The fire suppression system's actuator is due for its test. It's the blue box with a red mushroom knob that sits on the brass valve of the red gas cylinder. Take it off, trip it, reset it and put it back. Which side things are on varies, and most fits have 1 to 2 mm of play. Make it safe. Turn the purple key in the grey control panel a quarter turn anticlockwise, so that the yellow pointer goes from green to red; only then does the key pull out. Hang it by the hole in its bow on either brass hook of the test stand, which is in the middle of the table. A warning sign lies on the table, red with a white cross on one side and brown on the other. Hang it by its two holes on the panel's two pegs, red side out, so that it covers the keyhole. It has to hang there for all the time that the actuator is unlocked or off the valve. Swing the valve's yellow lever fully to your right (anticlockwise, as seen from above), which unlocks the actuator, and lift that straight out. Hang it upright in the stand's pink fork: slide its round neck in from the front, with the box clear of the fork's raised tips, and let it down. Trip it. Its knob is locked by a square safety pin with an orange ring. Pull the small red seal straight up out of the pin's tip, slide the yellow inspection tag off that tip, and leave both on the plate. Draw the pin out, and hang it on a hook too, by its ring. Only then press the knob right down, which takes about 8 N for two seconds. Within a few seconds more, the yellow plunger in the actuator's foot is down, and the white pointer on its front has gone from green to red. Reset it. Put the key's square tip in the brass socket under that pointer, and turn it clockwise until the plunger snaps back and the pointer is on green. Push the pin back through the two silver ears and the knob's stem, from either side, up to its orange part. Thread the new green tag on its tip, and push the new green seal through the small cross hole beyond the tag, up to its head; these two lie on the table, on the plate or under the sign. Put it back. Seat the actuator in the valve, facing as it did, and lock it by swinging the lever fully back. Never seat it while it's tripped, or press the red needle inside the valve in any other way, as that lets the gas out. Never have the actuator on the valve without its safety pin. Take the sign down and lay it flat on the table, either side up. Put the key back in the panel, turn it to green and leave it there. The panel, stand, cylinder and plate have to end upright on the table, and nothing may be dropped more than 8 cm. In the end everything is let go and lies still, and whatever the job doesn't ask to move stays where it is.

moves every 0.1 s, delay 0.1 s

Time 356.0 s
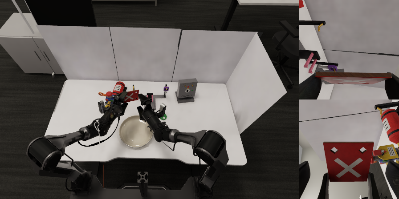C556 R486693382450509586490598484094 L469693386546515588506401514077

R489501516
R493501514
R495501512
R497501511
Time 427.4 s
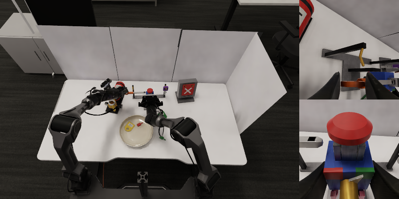C556 R501727412495537593600501505048 L464715412555559559571429505029

hold
hold
R500500500500500500525
R500500500500500500525
R500501499499500501517
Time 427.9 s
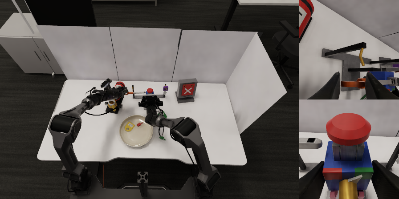C556 R502726412496537593600501504062 L464715412555559559571429505029

R498502499
R498502499
R498502499
R498502499
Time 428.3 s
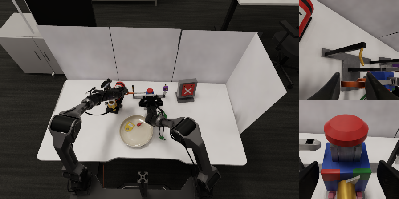C556 R502726412496536593600501504072 L464715412555559559571429505029

R498501499
hold
R499496490
R500493480500499500500
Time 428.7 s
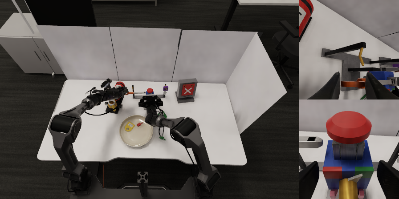C556 R502727412495538592600501505072 L464715412555559559571429505029

R503489473
R502485470
R511480473499500502495 L491495500500504506500
R520477476497501503495 L482491500501509513500
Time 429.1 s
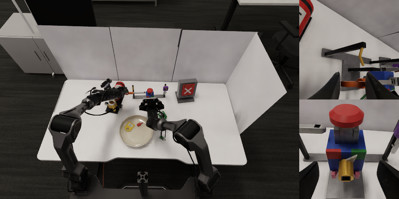C556 R503725404494540592600501506071 L464715412555559558571430504029

R537479485493502502487 L485489502503514522500
R550484493489502500489 L491488504505518528500
R561491501488502497488 L503492505505519532500
R564496504488501496493 L513498505504519535500
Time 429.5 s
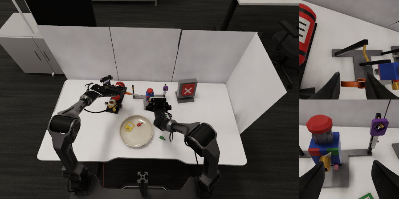C556 R515718399495547588600505503056 L461712411550569552584448489029

R560499504489500497500 L519505505503516537500
R555499503491500497500 L520507506504513538500
R543499501493499498500 L521507507505509538500
R533499501495499499500 L521506509506507538500
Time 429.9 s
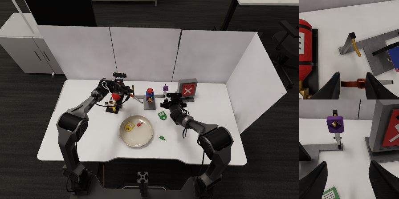C556 R535717400498557582600503500051 L469713411530584546593485467029

R518500500497499499500 L516506514506504530500
R507500499 L510506518506501522500
L502505518505499512500
L496503517504498506500
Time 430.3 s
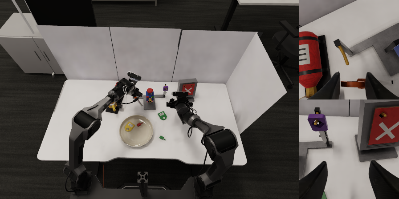C556 R542717400498559580600502500051 L475716413506587549590517460029

L496500512503498502500
L498499509
L498498508
L498498508
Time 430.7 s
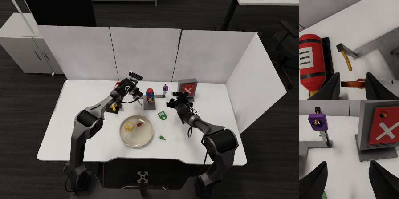C556 R542716400498560580600502501051 L475716415503586550590520461029

L498499507
L498499507
L498499506
L499499504
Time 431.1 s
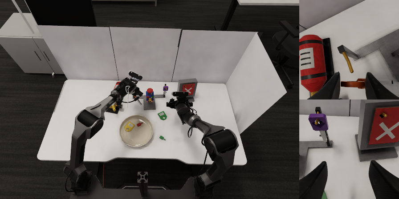C556 R542716400498560580600502501051 L474716416502586551590521462029

L499499503
hold
hold
hold
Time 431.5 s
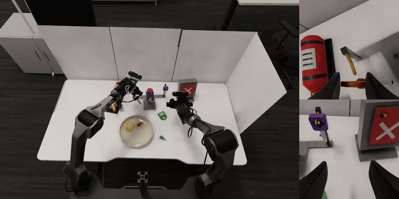C556 R542716400498560580600502501051 L474716417501586552590521463029

hold
L504501501501501499500
L506502502503501498500
L507504502503501498500
L504506502
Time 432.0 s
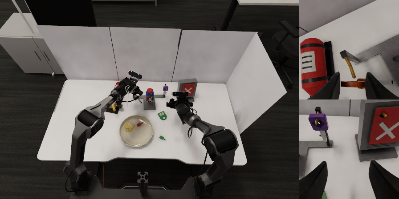C556 R542716400498560580600502501051 L475716418503584554591520463029

L502507502
L501507504
L501507505
L500505507
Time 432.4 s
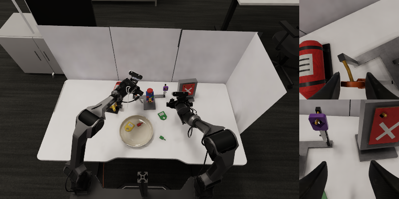C556 R542716400498560580600502501051 L475718419504584554591520463029

L500504508
L500503506
L500504505
L501506505
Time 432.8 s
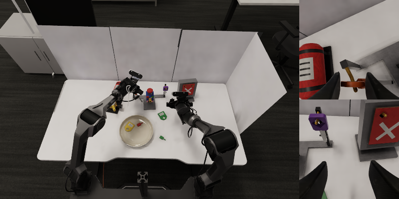C556 R542716400498560580600502501051 L475719422503584555591521463029

L501505503
L501504501
L501501500
L502501499
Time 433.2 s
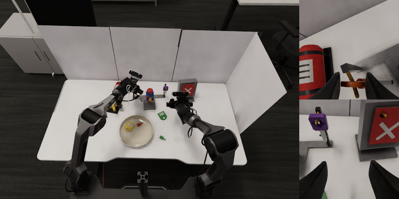C556 R542716400498560580600502501051 L475720423503584555591521463029

L501501499
hold
hold
hold
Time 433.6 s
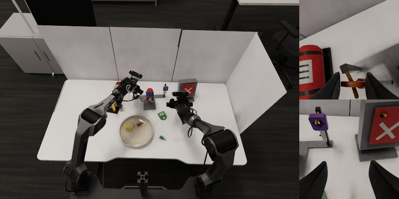C556 R542716400498560580600502501051 L475720423504584555590520463029

L500501499500499500519
L500500499500499500519
L500500499500500500512
hold
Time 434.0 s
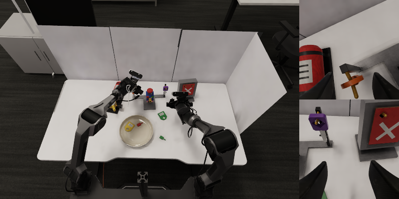C556 R542716400498560580600502501051 L475720423504584555591520463046

hold
hold
hold
hold
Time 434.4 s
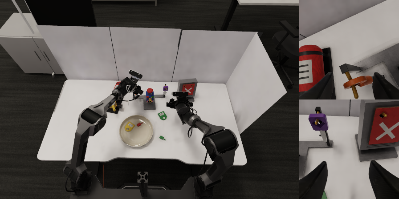C556 R542716400498560580600502501051 L475720423504584555591520463047

hold
hold
hold
hold
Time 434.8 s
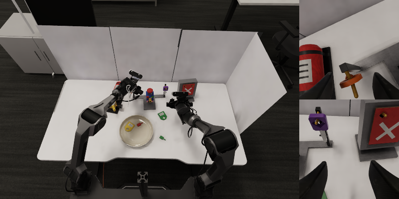C556 R542716400498560580600502501051 L475721423504584554590520463047

L501491494
L502483488
L505477484500501499500
L507474482500502498500
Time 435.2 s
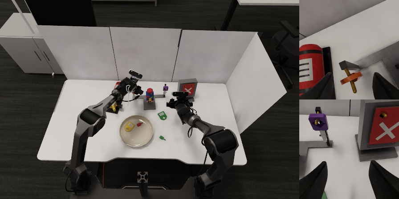C556 R542716400498560580600502501051 L476718421505583555591520462047

L517477483500504496477
L527479485500507493477
L536482487500510491470
L539481489500511490481
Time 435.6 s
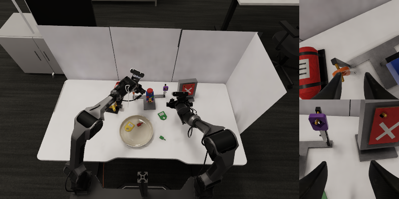C556 R542716400498560580600502501051 L481710416512583555590515459019

L531482494501508492493
L528481496502507492496
L525483497503507493500
L523485497503507494500
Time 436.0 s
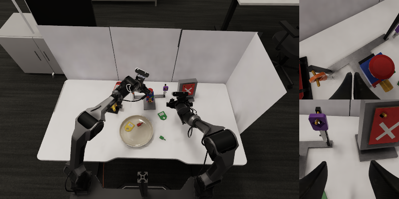C556 R542716400498560580600502501051 L491706413524581553587506451000

L522486497503506494500
L517488498502504495500
L514488499502504496500
L511489500502503497500
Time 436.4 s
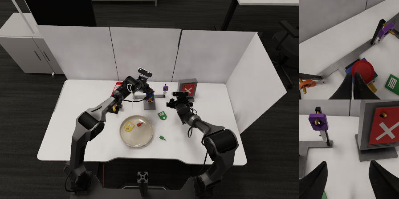C556 R542716400498560580600502501051 L497704412531579552585502447000

L511490500502503497500
L511491500502503497500
L511491500502504497500
L511491500502504497500
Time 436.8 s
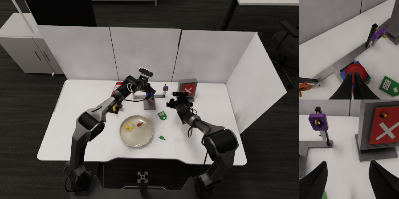C556 R542716400498560580600502501051 L499702411535578552584500445000

L509493500502503498500
L507495501
L505496501
L503496502
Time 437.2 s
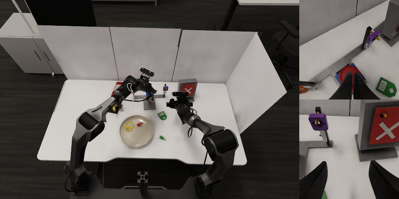C556 R542716400498560580600502501051 L501701410537577552582499443000

L503496502
L503496502
L502498502
hold
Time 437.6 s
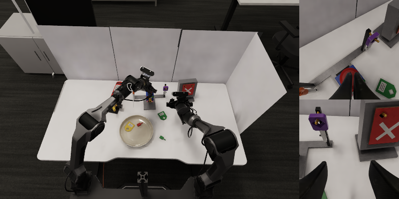C556 R542716400498560580600502501051 L501699411538576553582499443000

L501502500
hold
hold
hold
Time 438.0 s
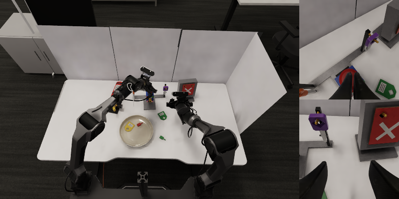C556 R542716400498560580600502501051 L502699411538576553582499442000

L500508504
L499515507
L499521509
L498525510
L497525507
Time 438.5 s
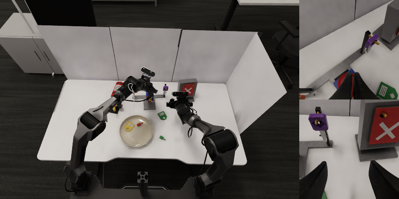C556 R542716400498560580600502501051 L503702413539575553581499442000

L496523504
L495519502
L495517501499498501500
L494520499497498503500
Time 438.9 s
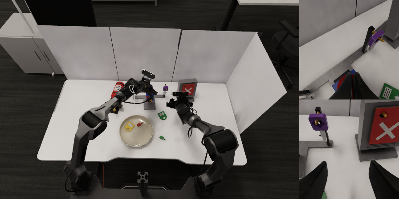C556 R542716400498560580600502501051 L503708414539575553581499442000

L493524497495499504500
L492527495494499505500
L491532494492499506500
L490539492491499507500
L488544490489499508500
L488544490490499508500
L487548489488499509500
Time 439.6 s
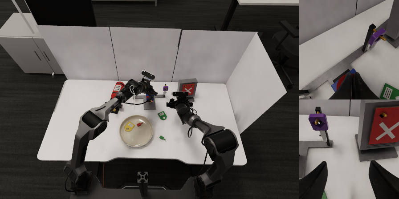C556 R542716400498560580600502501051 L503710414539576553582498442000

L486551488487499510500
L485553487487499510500
L486551487487499510500
L485553486487499510500
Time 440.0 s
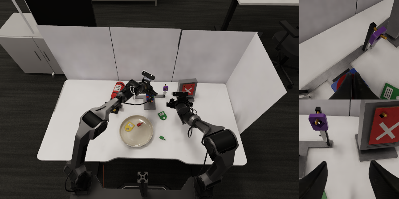C556 R542716400498560580600502501051 L503711414539576552582498442000

L485555485486499511500
L484558485485499511500
L483560484485499512500
L483561483485499512500
L483560483485499512500
L483560483485499512500
L484559483485499512500
L484559483485499511500
L483559483485499511500
L483558483485499511500
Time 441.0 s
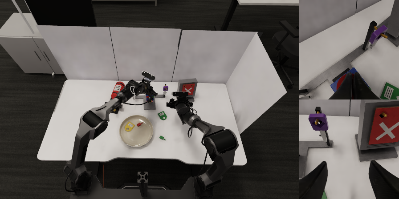C556 R542716400498560580600502501051 L503712414538576552582498442000

L483558484485499512500
L484557484485499511500
L483558483485499512500
L483558483485499512500
L483558483485499512500
L483558483485499511500
L484558483485499511500
L484558483485499511500
L483558483485499512500
L483558483485499512500
L483558483485499512500
L483558483485499511500
L484558483485499511500
L484558483485499511500
L483558483485499512500
L483558483485499512500
L483558483485499512500
L483558483485499511500
L484558483485499511500
L484558483485499511500
R496500506500496504500 L485550485487499510500
R492501512501492507500 L486542487489499509500
R489501516500491508500 L488536489490499508500
R488502519498490507500 L489529491492499507500
R487503519496491505500 L491523492494499505500
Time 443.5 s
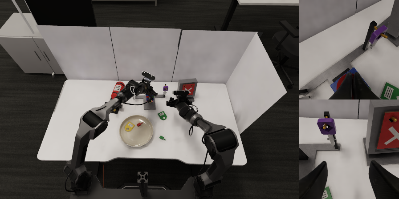C556 R539716403488558580599509509051 L503712414538576552582498442000

R488504518495493504500 L493516494495499504500
R487504517495495501500 L494510495496499503500
R487504517495496500500 L495503497498500502500
R488504517496496499500 L496496498499500501500
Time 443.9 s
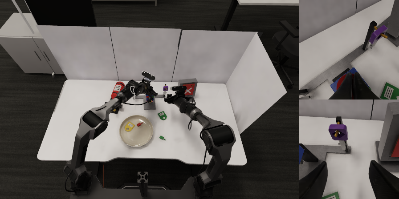C556 R534716408479562576598514516051 L503712414538576552582498442000

R492504513497500498500 L496497498
R493504511497501497500 L497490499500499500500
R495504509498503496500 L497490499
R493504512499506494500 L495481497502499500514
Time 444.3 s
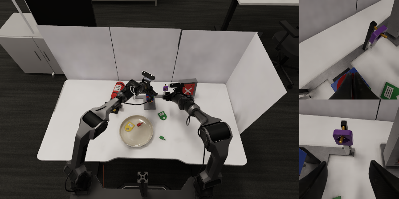C556 R532717411478565573598514517051 L503711414538576552582499442000

R488504514500507493500 L493472495503499500506
R486505516503509492500 L484475483508499499519
R486505517505511492500 L475484472514499497515
R491504512505508494500 L466496464519502494534
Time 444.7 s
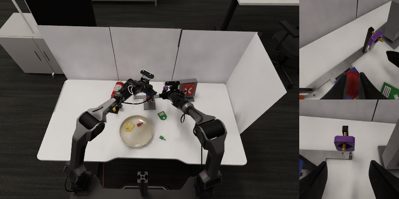C556 R529718415489566574599506509051 L501705411539573556582500443016

R496503508503505497500 L463503461521505491524
R499502505 L461504458520512488528
R501502504 L460502455519517485517
R500502504 L459500454515522484509
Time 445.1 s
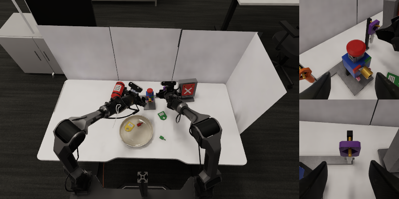C556 R527718417494564577600503505051 L488706398550555567578505438057

R500502503 L461500452511524484500
R500502502 L469500457506522488500
L476500463503519490500
L487500476501512494500
